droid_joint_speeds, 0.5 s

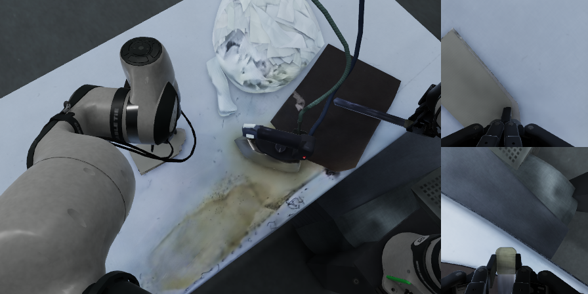R joints -15 -8 -30 -167 -15 160 114, 253 -530 70, -1 -2 -100, -57 82 -1, 27. L joints -12 46 -19 -92 19 135 -85, 606 -20 22, 0 0 -100, 71 -71 0, 0. Camera 270 55 813, 27 -18 -95, -57 -82 0

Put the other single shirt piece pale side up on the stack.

[0.01, -0.39, 0.02, -0.05, -0.18, -0.34, -0.49, 1.00, 0.00, 0.00, 0.00, 0.00, 0.00, 0.00, 0.00, 1.00]
